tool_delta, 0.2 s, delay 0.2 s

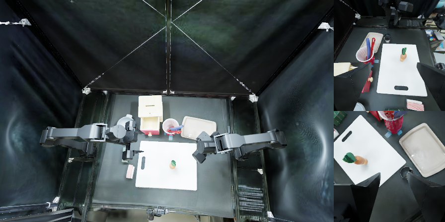R 178 1054 228, -34 92 17, 71 13 69, 50. L -131 956 233, 77 64 -1, -1 0 -100, 85. Camera 1250, -1 92 39, 100 1 0

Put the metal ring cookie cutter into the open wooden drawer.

R485514514492498511494 L500500500
